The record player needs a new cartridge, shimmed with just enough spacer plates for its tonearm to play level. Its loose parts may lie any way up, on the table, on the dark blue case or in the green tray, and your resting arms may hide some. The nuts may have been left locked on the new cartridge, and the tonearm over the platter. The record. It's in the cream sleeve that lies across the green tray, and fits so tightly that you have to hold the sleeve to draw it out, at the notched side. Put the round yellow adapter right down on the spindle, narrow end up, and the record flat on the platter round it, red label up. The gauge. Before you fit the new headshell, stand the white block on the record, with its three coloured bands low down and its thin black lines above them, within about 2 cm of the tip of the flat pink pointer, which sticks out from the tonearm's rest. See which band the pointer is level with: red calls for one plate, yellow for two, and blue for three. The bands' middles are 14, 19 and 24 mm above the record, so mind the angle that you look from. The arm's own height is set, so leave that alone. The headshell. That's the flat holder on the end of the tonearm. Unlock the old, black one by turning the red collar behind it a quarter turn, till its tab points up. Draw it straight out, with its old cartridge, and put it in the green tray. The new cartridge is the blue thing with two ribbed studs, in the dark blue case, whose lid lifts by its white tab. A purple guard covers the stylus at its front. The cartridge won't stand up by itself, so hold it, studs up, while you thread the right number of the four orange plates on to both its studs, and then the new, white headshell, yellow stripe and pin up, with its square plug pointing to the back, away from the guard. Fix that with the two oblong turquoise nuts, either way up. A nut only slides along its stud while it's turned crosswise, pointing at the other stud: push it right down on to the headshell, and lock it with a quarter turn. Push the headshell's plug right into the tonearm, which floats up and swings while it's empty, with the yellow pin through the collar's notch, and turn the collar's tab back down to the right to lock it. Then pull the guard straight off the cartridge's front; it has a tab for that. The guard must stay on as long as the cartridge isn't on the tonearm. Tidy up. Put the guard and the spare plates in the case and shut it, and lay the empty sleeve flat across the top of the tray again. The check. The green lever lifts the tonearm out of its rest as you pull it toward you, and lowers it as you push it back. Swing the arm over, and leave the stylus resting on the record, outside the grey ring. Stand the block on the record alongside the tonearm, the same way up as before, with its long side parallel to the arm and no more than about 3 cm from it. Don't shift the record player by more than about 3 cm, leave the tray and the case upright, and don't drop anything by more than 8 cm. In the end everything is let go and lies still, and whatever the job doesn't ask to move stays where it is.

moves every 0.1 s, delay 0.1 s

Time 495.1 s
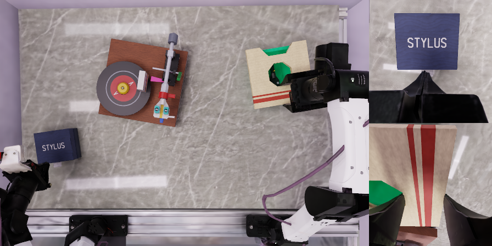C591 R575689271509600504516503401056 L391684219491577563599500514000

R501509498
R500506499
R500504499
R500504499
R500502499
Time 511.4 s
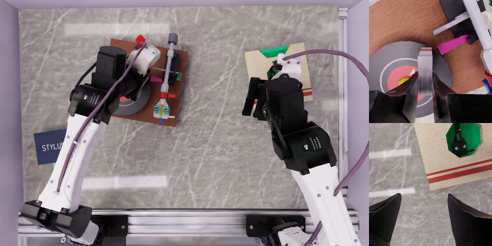C591 R549668267504583555600501491069 L463684281530586541580501440018

L500503498
L500503498
L500503498
L500503498
L500503498
L500503498
L500503499
L499504498
L498506497
L498506497
L498506497
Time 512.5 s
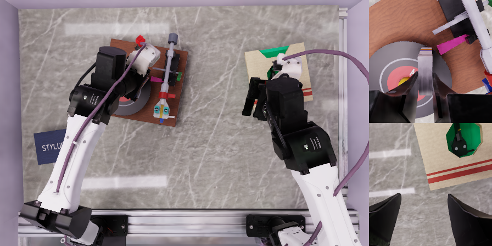C591 R549668267504583555600501491069 L463683281531586541579500439018

L498506497498499501516
L498506497497499501516
L498506497497499501515
L499503499
L499502501
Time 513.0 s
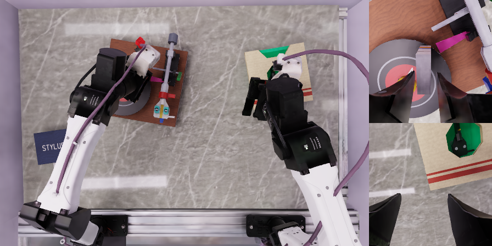C591 R549668267504583555600501491069 L462684280531586540579500439032

L500502501
L500501502
L500497503
L500493503
L499484501
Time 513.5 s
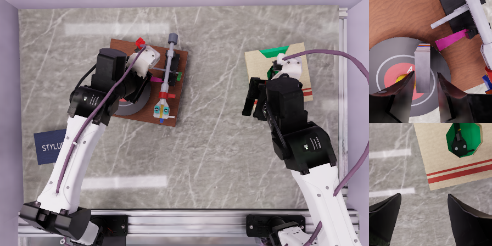C591 R549668267504583555600501491069 L462684279530587539579499439032

L497479499
L498469491500497500500
L499461485500494500500
L511462479500487500500
L521462475502480501500
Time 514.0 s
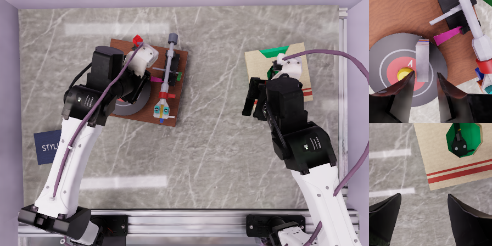C591 R549668267504583555600501491069 L462678278530588538581498442032

L522467479503483501500
L528470478504481501528
L523476479502478501528
L514481485502479501521
L514480485503479501500
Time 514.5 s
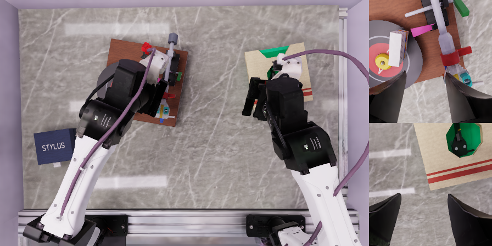C591 R549668267504583555600501491069 L473672268520589541591498459060

L514477487504480501500
L513475489505481501500
L513474490505483501500
L507480493505487501500
L502489495504489502500
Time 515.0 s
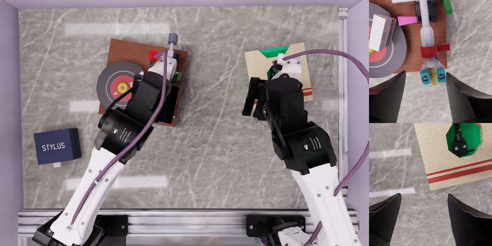C591 R549668267504583555600501491069 L479669264514589543597498474060

L499497497503492502500
L499499498503493502500
L501502497503494502500
L502503496503495502500
L503503497503495502500
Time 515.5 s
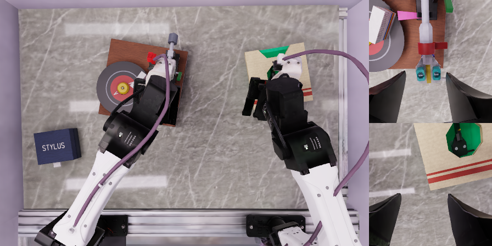C591 R549668267504583555600501491069 L480670262509590543598498483060

L502498500505496501500
L501494502506497501500
L500493503506497501500
L500490503506498501500
L500490502506498501500
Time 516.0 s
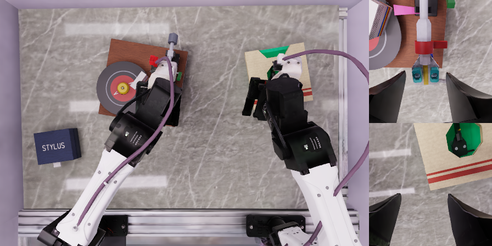C591 R549668267504583555600501491069 L481672261508590543599499485060

L500490502506499501500
L500490502505499501500
L499491501504499500500
L499494502
L499498502
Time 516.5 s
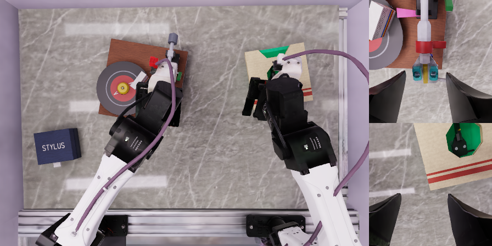C591 R549668267504583555600501491069 L481670262507588547599500486060

hold
L500503500
L500503499
L500503499
L500503499
L500503499
L500503499
L500503499
L500503499
L500503500
L500502500
hold
L499507500498501501500
L499513500497501501500
L499519500497502501500
L499523501497502500500
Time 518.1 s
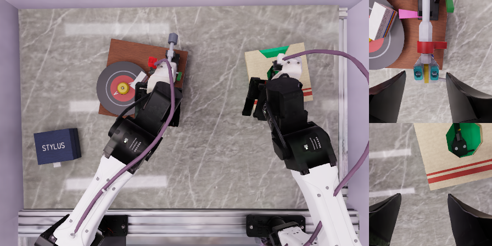C591 R549668267504583555600501491069 L481670262506588547599501486060

L500521502
L502515504
L501506506502503498500
L498502505502505499500
L494499504501507499500
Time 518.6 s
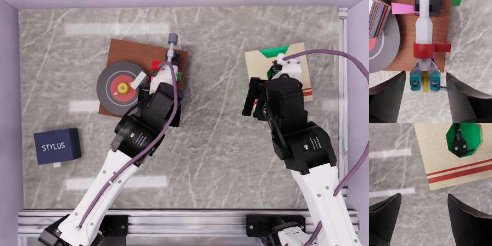C591 R549668267504583555600501491069 L481678261506589545599501486060

L492496503501508499500
L486494503501512499487
L482491504501516499487
L480490505502519499490
L478489508502520499500
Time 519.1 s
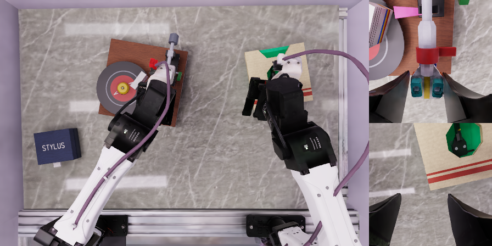C591 R549668267504583555600501491069 L477680262510590543597500477048

L479489509503521499500
L481489511503522499500
L488489508503518499500
L489489508504517499500
L491489508504516498500
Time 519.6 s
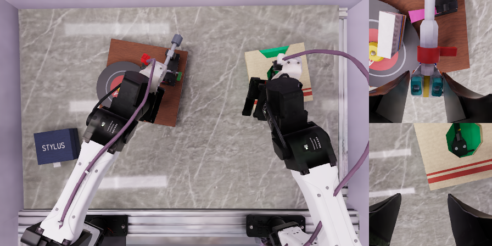C591 R549668267504583555600501491069 L469680265517590540592500460048

L491489508503515498500
L491489508503512498500
L492489508503511499500
L494489508503511499500
L494489508503511499500
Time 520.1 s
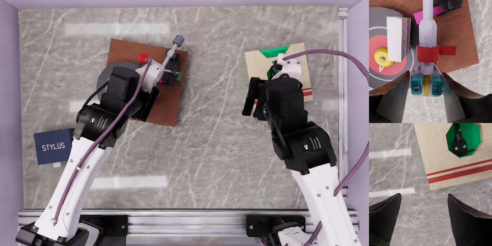C591 R549668267504583555600501491069 L466680267522590538586500449048

L493489509502511499500
L493490509502509498500
L496492508502507498500
L499496506501506499500
L501497505501505499500
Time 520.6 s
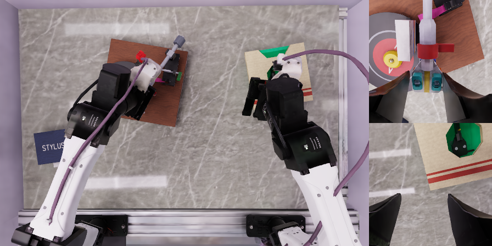C591 R549668267504583555600501491069 L463678268526589537582501442048

L501497504501504499500
L501497504500503499500
L501497504500503499500
L501497504
L500500503
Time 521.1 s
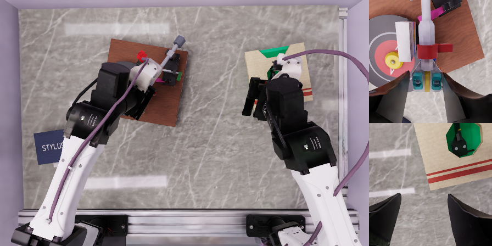C591 R549668267504583555600501491069 L463676269527589538580501440048

L499502501
L499502501
hold
hold
hold
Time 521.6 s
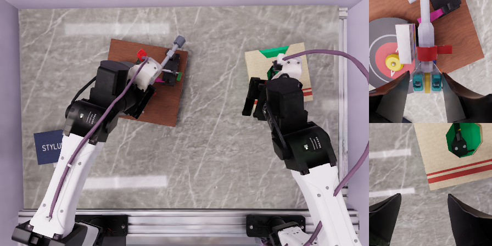C591 R549668267504583555600501491069 L463677269528589536579500439048

hold
R491501503504493502464 L499500501500500500500
R482502505507487504464 L497500502500502500500
R475503508510481507474 L497500502
R467499511513477509500 L498500501
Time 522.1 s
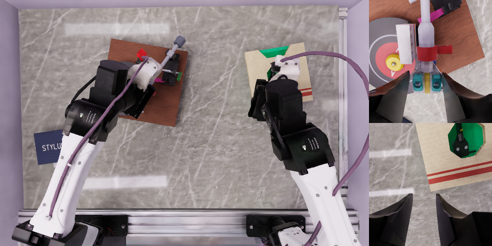C591 R548670266500582557600502497033 L463677270528589536579500439048

R462496514516474510500 L500500500501501500514
R460494515517473511500 L501499499500501500514
R459493515517472511500 L502494499500501500511
R459492516517472511500 L501489499
R459491516518472511500 L501485499
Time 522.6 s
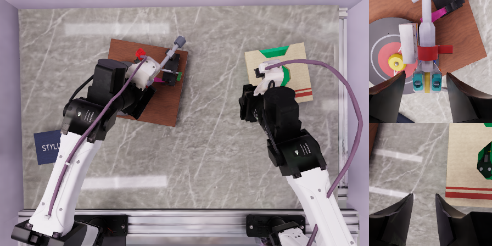C591 R539673269480575563597510520034 L462676270528589536579500438061

R459491514518472511500 L501484498
R459491513518472511500 L501485496
R459491513518471511500 L501486495
R459493513518471511500 L500487494
R460497512517471511500 L500487494
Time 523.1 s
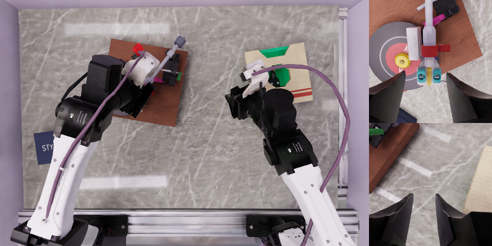C591 R527672273452558565585514551034 L463668271529588538578501438061

R461503511516471510500 L500487493
R461508509514471510500 L501487493
R461508508514471510500 L499486490
R462506508515471510500 L497484488
R464505507515471510500 L487487477498498500500
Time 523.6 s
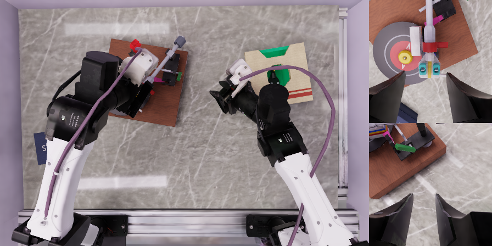C591 R516673276431545557568513572034 L462662271529588538578501438061

R465504506515471510500 L478490469499496499500
R473499505513478508500 L479495470499496499500
R475494506513480508500 L477488470504494498500
R476488507514481508500 L479486474509493496500
R474488508514480508500 L474495468508491496500
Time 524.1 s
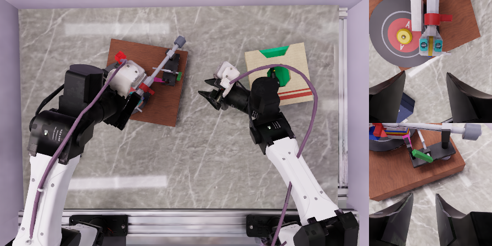C591 R508678277416534543548510587034 L454662262526590536581500441061

R479493506511484507500 L481495477507493497500
R478498504508486505500 L480494481508492496500
R477499504507488505500 L480497481508491496500
R474499507507488505500 L474504471506490497500
R476500504506489504500 L480500476505491497500
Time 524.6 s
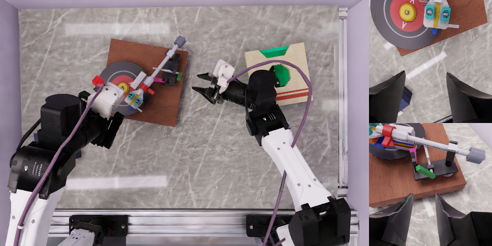C591 R502676281410525535537504593034 L443663249524588542586501449061

R482501501504491503500 L480496478507491497500
R488499499504493502500 L480499478508491496500
R492497500504494502500 L474506470506490496500
R492497501504495502500 L480504476505492497500
R492498501503495502500 L481500477506493497500
